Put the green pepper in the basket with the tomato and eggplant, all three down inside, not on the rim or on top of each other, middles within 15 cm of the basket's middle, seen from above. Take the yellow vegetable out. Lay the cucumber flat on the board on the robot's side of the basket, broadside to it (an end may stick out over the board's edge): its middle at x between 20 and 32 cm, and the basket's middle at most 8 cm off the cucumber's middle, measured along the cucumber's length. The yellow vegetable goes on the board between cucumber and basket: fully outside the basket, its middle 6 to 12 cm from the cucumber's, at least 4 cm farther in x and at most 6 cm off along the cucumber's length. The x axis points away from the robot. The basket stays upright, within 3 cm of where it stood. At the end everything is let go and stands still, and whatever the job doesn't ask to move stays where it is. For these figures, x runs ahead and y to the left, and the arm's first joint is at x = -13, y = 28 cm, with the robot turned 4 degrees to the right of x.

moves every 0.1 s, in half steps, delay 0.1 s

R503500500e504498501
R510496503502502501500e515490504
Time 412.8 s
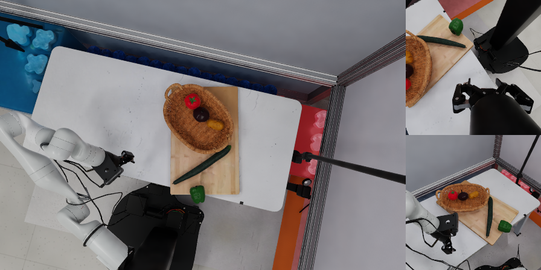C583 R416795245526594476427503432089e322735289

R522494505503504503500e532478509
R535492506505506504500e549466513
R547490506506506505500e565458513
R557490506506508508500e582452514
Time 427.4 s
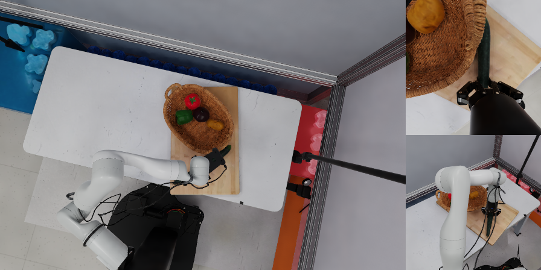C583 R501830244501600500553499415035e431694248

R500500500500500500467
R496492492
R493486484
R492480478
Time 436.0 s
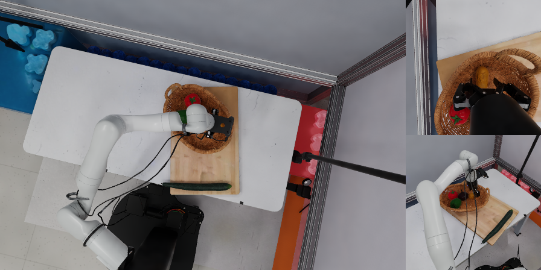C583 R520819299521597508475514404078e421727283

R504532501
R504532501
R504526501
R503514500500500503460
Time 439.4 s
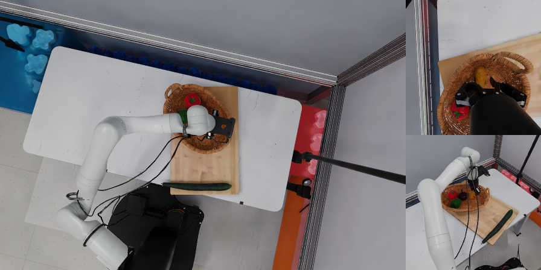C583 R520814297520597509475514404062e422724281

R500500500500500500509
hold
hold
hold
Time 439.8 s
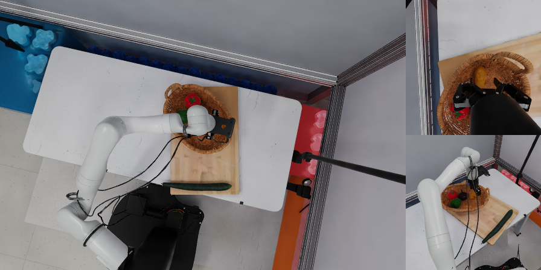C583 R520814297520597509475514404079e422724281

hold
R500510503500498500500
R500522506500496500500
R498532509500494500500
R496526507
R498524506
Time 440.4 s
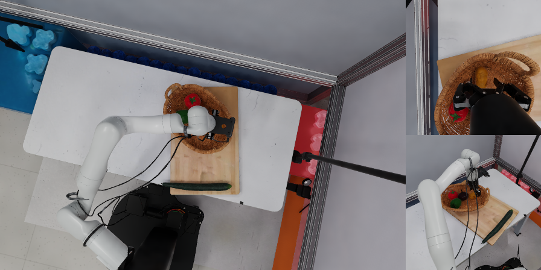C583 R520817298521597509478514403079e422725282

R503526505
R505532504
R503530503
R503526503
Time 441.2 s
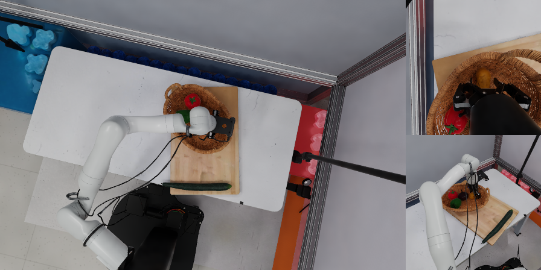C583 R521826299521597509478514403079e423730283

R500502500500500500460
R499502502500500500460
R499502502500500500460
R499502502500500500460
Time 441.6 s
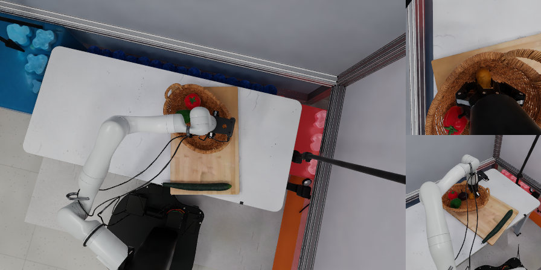C583 R521826299521597509478514403048e423730283

R499502502500500500460
R499502502500500500460
R497490497
R497478495
R498468493
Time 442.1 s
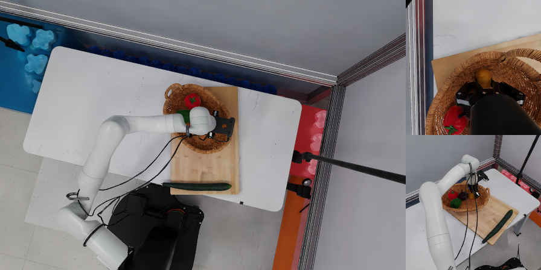C583 R521826299520597509478514403047e423730283

R501464493
R501464493
R501476496
R501488498
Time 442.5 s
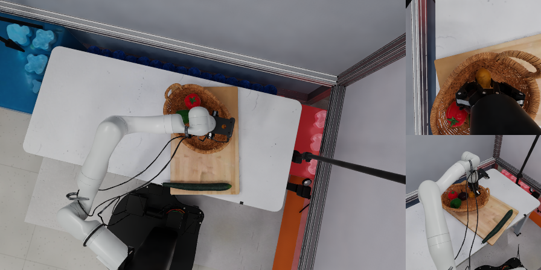C583 R520820298520597509478514403047e422727283

R501496498
R501496498
R501496498
R501496498
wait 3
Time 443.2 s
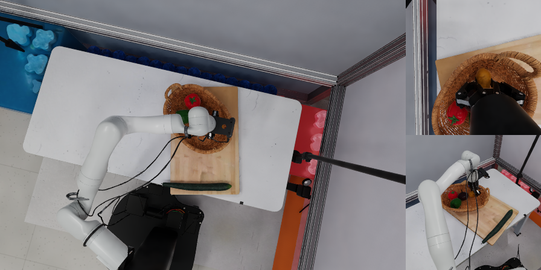C583 R520819298521597509478514403047e422726282

R499494492e498496499
R492478472498504499490e490484499
R481456448496512499490e473470501
R470434427496516499490e460456501
R457420414497518497490e450446500
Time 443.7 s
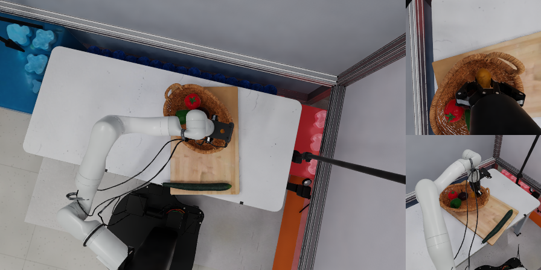C583 R518814290521598506473512404047e419722282

R445414404500522497490e440442499
R432414404501522498490e434440497
R425420408503522500490e434444494
R422430422504522498490e437450494
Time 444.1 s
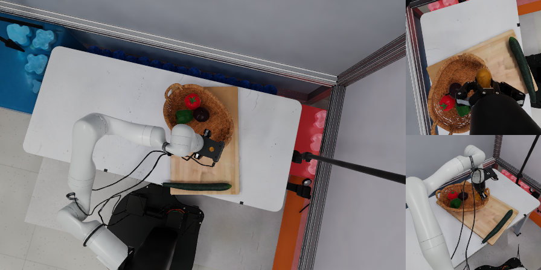C583 R506798270522598502459511409047e408712282

R428444437506518500490e443458494
R441460455506514500490e455468494
R465476473503508500490e473480495
R486490491e488492498
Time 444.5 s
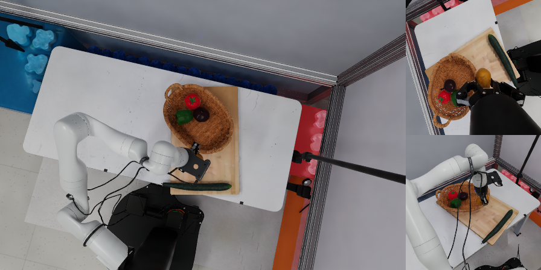C583 R493789257522597502449513415047e398704281

R497498500
hold
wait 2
R504522495502504501490e507510504
R515576482502516501490e526534516
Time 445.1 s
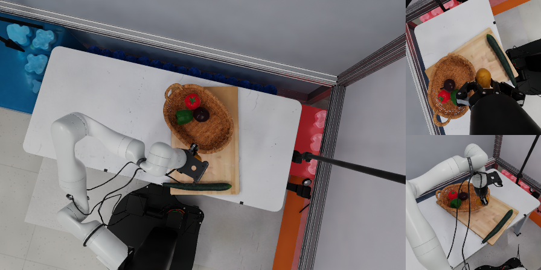C583 R492788257522597502448514416047e398705281

R523636457502528501490e545566527
R515670432500536503490e555586534
R506660419497536503490e554586529
R500610435496526502490e537562518
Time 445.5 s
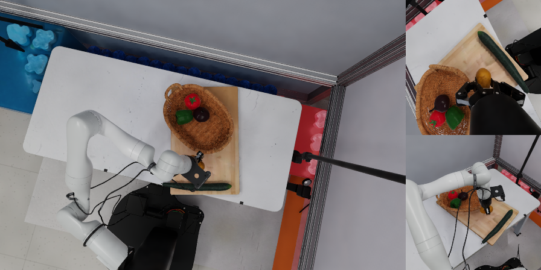C583 R496813248523597499433515428047e404715285

R497550466496510502490e516530509
R498512493
hold
hold
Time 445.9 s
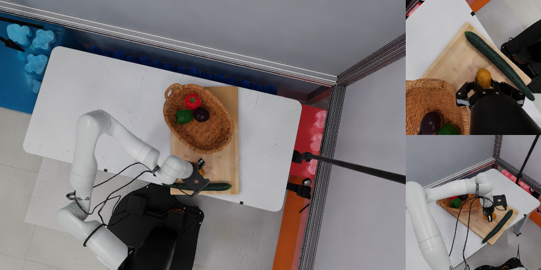C583 R496823242522597496427513433047e408722287

hold
R500514500
R500526500
R498528499
R498520499
R500514500
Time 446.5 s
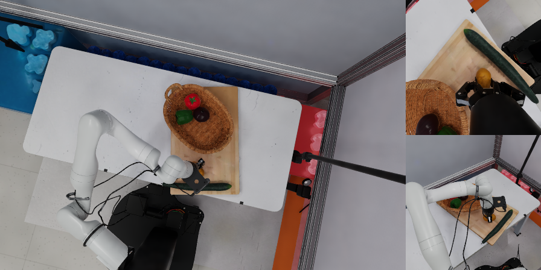C583 R496826242522598496427513432047e409723288

R500510500500502500527
R500506500500502500527
R500502500500500500523
R500500500500500500506
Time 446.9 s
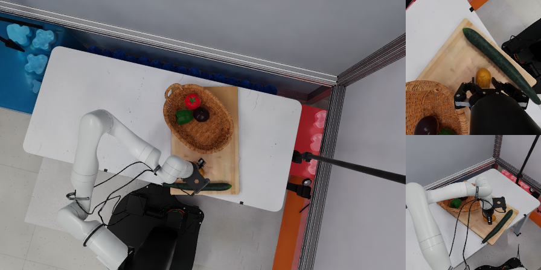C583 R496828242522598495427513433070e409724288

hold
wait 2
R497488500
R494478500
R493470502
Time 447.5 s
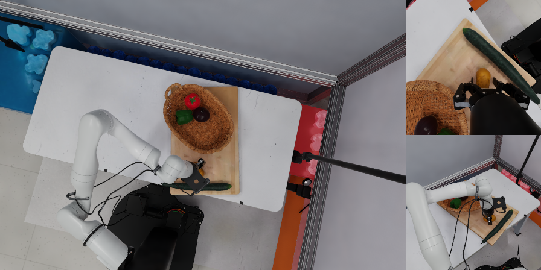C583 R496827242521598495427513433073e409724288

R495468503
R495466503
R496468502
R496468502
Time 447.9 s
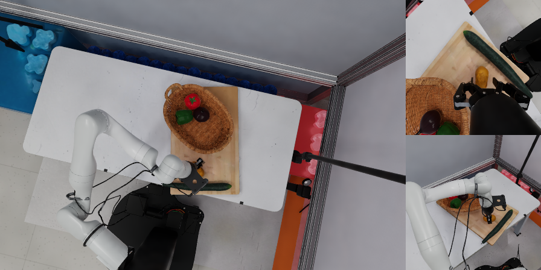C583 R494821242521598495427513433073e407721288

R496468502
R495468503
R495468503
R494468500
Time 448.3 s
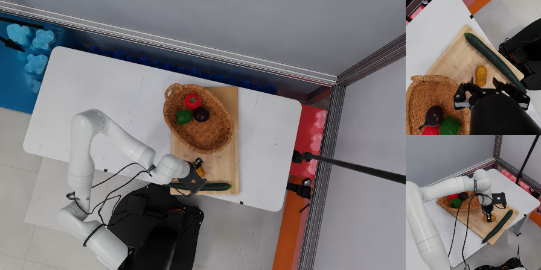C583 R493815242521598495427513433073e405718287

R494468500
R497480500
R500492503
hold
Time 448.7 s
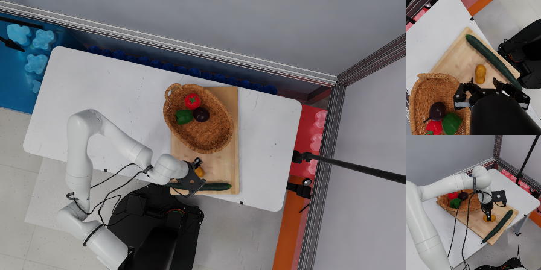C583 R492811242522598496427513433073e403715286

hold
hold
hold
hold
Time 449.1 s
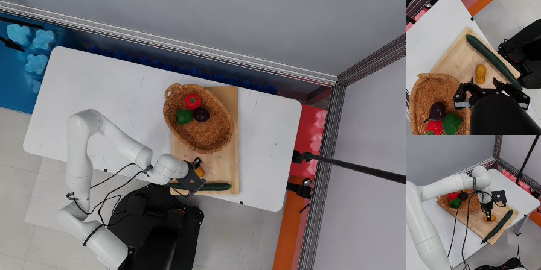C583 R492811243522597496427513433073e403715286

hold
hold
hold
hold
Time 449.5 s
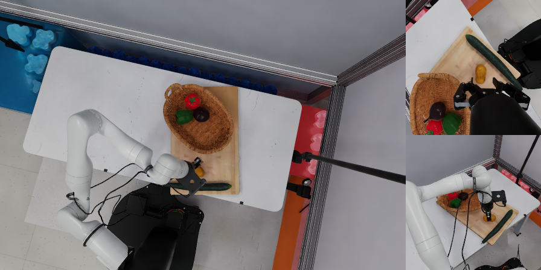C583 R492811243522597496427513433073e403715286

hold
hold
hold
hold
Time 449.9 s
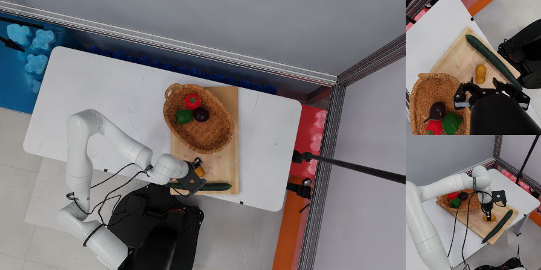C583 R492811243522597496427513433073e403715286

done
